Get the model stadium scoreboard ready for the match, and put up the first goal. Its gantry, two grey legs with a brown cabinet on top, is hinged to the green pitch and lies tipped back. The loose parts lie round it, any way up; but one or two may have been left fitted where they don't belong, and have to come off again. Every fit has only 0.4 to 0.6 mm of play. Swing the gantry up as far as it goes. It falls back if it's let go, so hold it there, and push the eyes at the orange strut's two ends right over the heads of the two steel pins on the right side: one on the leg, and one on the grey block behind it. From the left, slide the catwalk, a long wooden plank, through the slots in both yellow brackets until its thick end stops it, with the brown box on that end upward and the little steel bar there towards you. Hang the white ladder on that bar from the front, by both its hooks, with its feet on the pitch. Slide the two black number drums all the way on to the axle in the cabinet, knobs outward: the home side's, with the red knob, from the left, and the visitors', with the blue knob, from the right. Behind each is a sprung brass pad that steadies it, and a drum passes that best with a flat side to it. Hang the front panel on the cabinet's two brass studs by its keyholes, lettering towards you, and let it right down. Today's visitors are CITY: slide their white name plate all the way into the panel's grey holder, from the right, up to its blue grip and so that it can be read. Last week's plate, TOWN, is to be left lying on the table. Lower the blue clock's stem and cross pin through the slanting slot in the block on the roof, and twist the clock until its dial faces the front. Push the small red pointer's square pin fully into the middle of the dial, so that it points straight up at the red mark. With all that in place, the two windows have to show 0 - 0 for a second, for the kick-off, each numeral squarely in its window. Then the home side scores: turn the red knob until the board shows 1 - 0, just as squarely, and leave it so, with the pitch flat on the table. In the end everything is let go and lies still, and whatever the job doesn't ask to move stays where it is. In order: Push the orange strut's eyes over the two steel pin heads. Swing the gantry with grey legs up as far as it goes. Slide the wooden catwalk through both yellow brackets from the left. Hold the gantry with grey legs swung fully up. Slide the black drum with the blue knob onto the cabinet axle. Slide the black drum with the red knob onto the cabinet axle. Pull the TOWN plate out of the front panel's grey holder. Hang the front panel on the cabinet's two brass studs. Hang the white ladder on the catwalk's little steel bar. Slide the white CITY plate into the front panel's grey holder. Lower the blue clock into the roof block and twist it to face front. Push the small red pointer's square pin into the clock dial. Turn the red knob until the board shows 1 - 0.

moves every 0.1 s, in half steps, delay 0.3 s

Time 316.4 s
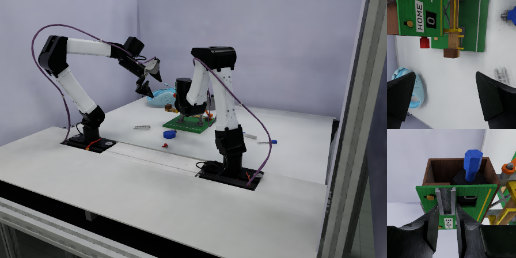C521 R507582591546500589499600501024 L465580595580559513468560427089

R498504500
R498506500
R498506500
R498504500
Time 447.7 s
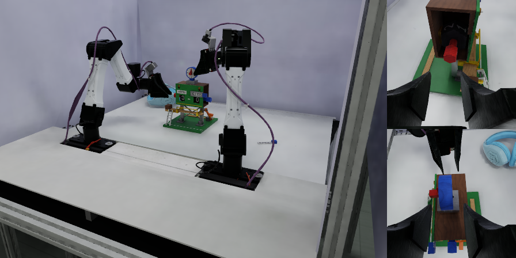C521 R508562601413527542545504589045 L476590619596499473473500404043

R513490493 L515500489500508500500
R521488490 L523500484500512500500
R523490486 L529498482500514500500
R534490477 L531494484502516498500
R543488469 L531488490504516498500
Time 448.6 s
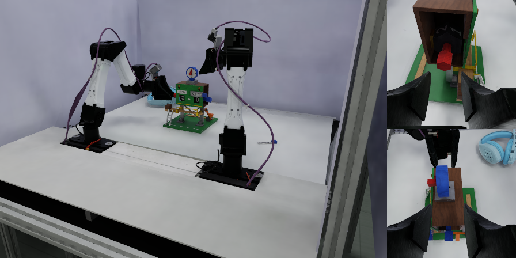C521 R516560598414526544546502589045 L481593615594499467467497406043

R512482473496494502500 L514490495502512498500
R498492480494494502500 L512492495502510498500
R493496487494494502500 L508490497504508498500
R493496491496496502500 L506486498504508498500
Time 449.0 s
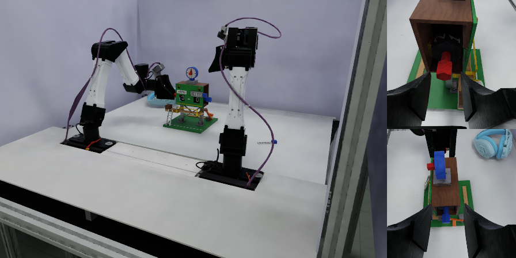C521 R525557595415526545547501588045 L484592614593499463463498407043

R492496495 L504482500506508496500
R494498498496496504500 L504482500506508496500
R494498498 L502484500506506496500
R494498500 L504484500506506496500
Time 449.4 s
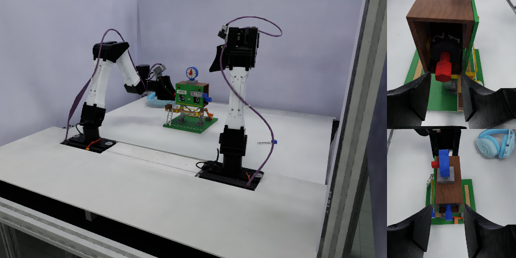C521 R525556593414527544546501589045 L485593613593499462462496408043

R496508502 L502486500504506498500
R498516504 L502490500
R502514504 L500496498
R502510504
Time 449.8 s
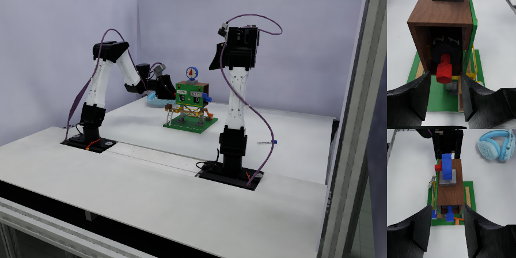C521 R525554592413526543545501589045 L485591614592499461461499408043

R502504502
hold
hold
hold
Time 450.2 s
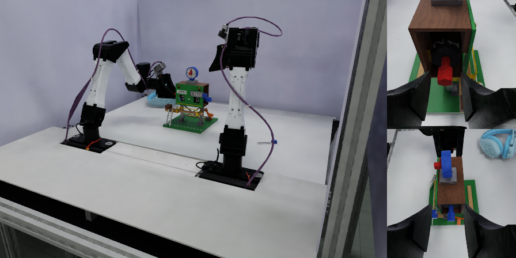C521 R525556593413526542544504590045 L486591614591499459459499409043

hold
hold
hold
L500498500502498498464
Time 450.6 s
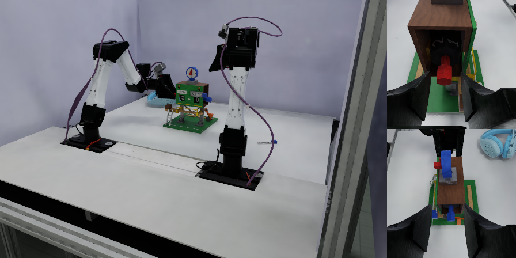C521 R525556593413526542544504590045 L485591613591499459459498409043

L500498500500498500464
L500498500500498500474
L500498500500498500488
L500498500500498500488
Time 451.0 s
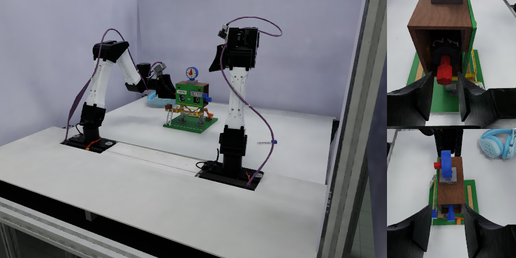C521 R525556593413526542544504590045 L485591613591499459459499409027

L500498498500500500488
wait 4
L500498500508498497490
L502498502515498493490
L502498504523498490490
L502498504527500486490
L502498504533500485490
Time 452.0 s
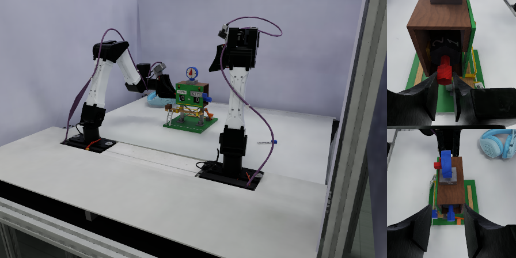C521 R525556593413526542544504590045 L485591613591499459459500409020

L502498504537500483490
L502498504540500481490
L502498502540500481490
L502498502540500481490
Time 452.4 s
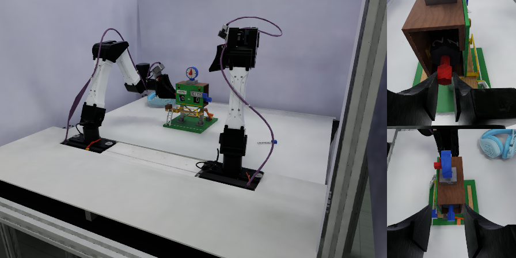C521 R525556593413526542544504590045 L485591613591499459459511409020

L502498504542500481490
L502498502542500481490
L502498502542500481490
L502498502540500481490
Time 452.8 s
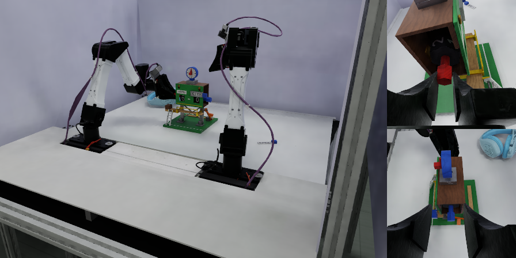C521 R525556593413526542544504590045 L485591613591498458460528412020

L502498504540498481490
L502498502540498481490
L502498502540500481490
L502498502540500481490
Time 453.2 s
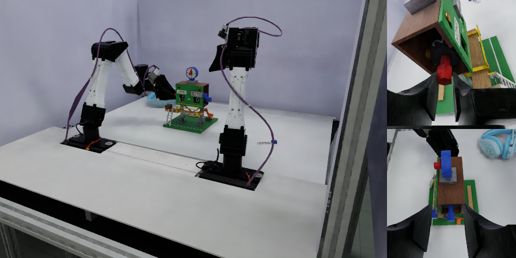C521 R525556593413526542544504590045 L485592613591498458463545419020

L502498502540500481490
L502498502542500481490
L502498504542500481490
L504498504542500481490
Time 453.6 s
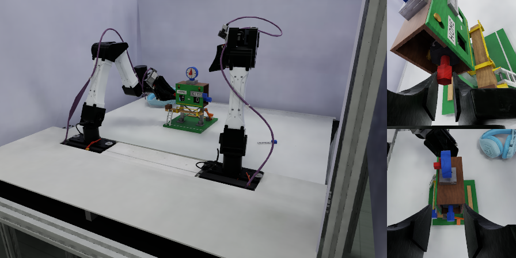C521 R525556593413526542544503590045 L485592612591498458467560427020

L502498502539500483490
L502500502535500485490
L502500502531500486490
L502500502525500488490
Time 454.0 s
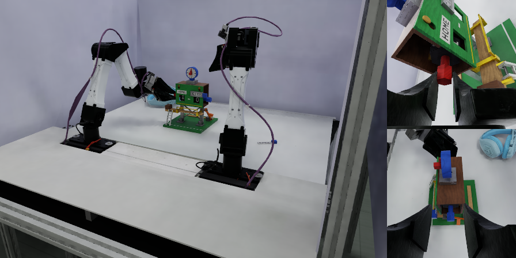C521 R525556593413526542544503590045 L485592612591498458472574438020

L502502502521500490490
L502502500517500491490
L502502502515500493490
L502502504513500493490
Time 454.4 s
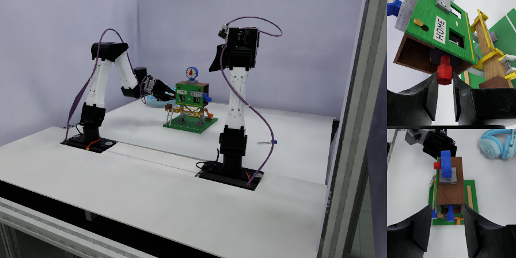C521 R525556593413526542544503590045 L485593612590498457477582448020

L504502504510500495490
L504502504510500495490
L504502504508500497490
L504502504506500496490
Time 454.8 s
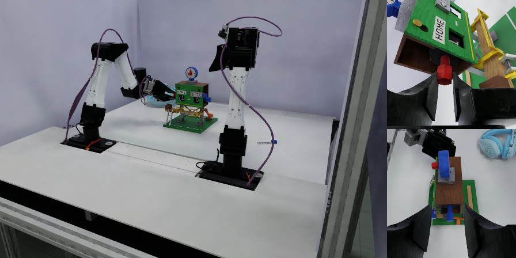C521 R525556593413526542544503590045 L485593612590498457478584451020

L502502504
hold
hold
hold
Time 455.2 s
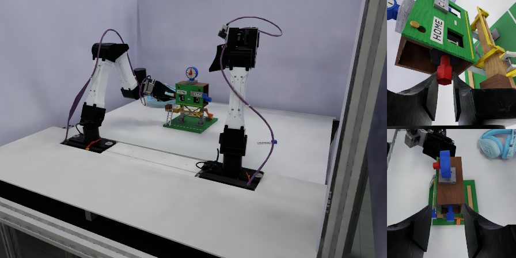C521 R525556593413526542544503590045 L485593612590498457480587454020

L502500502494500504490
hold
L502500502496500504521
L502500500496500504521
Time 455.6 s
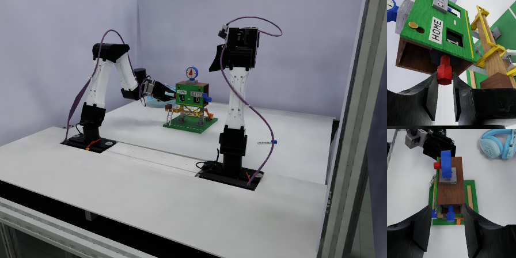C521 R525556593413526542544503590045 L485593612590498457481588456020

L500500500496500502519
hold
L496496502
L496496502
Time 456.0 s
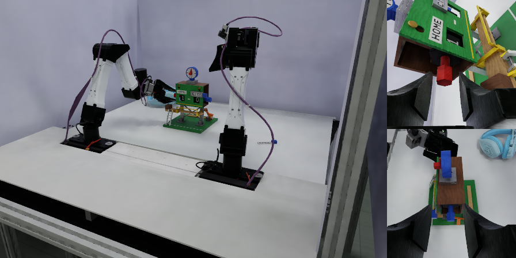C521 R525556593413526542544503590045 L486593612590498456479587455039

L496498500
L483500507500494500500
L473502514500490500500
L465504517498486502500
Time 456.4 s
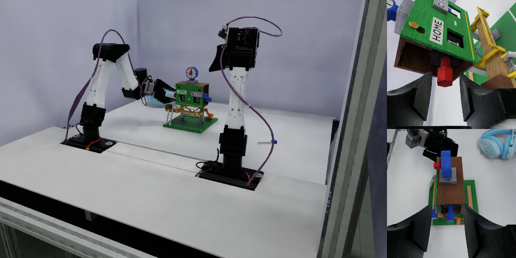C521 R525556593413526542544503590045 L486593612590498456480587455039

L456502523500484500500
L446502528500478500500
L437506529500474500500
L442506527500474500500
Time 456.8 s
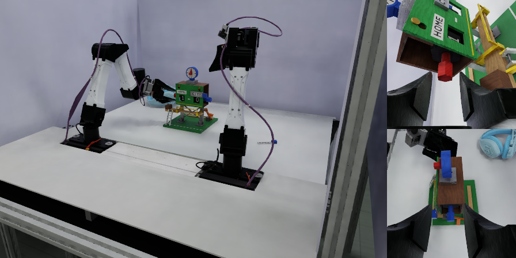C521 R525556593413526542544503590045 L483593613591498459481586454039

L450502524504478498500
L471498516504486498500
L483502507504492498500
L492502503
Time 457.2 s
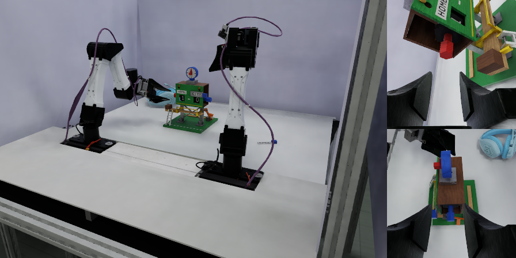C521 R525556593413526542544503590045 L475593618596498471486585450039

L494502502
L494504500
L494504500
L494504500
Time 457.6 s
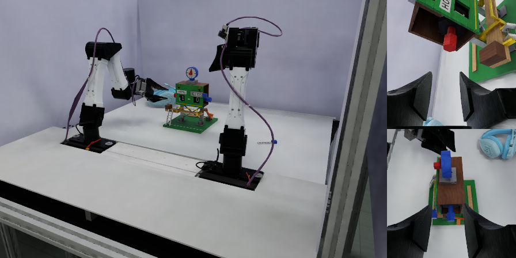C521 R525556593413526542544503590045 L473592619597498474489587451039

L494502502
hold
hold
hold
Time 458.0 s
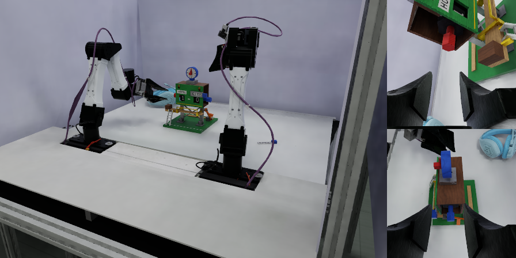C521 R525556593413526542544503590045 L472593619597498475489586451039

hold
hold
hold
hold
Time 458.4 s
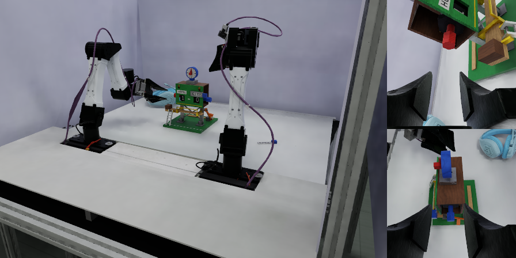C521 R525556593413526542544503590045 L472593619597498475489586451039

hold
hold
hold
hold
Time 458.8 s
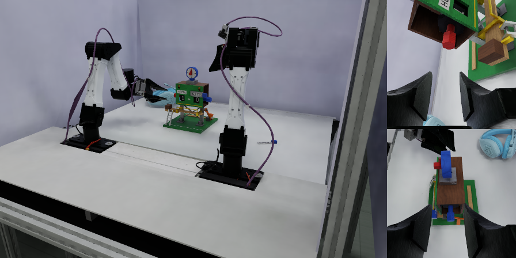C521 R525556593413526542544503590045 L472593619597498475489586451039

hold
hold
hold
hold
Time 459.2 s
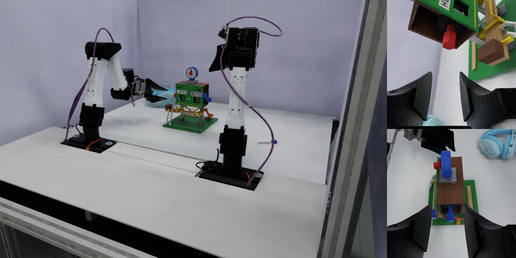C521 R525556593413526542544503590045 L472593619597498475489586451039

done
